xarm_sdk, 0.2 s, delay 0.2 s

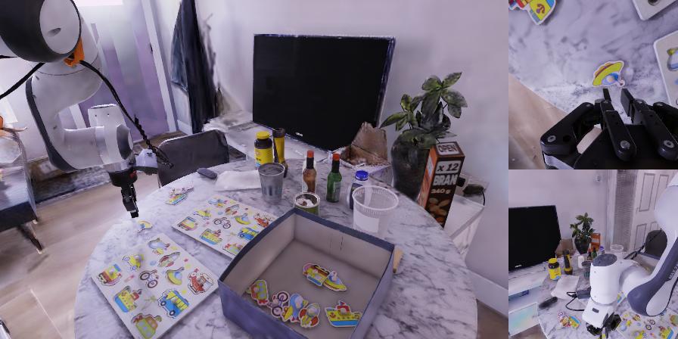R 451 373 64, -1 1 -100, -50 -87 0, 22. Camera 147 -421 599, 66 58 -48, 64 -77 -6
arm.set_servo_cartesian([451.5, 373.5, 64.2, -179.7, 0.9, -29.7])
arm.set_gripper_position(215)

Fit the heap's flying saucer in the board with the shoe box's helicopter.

arm.set_servo_cartesian([466.4, 372.6, 32.1, -180.1, -1.1, -29.4])
arm.set_gripper_position(217)
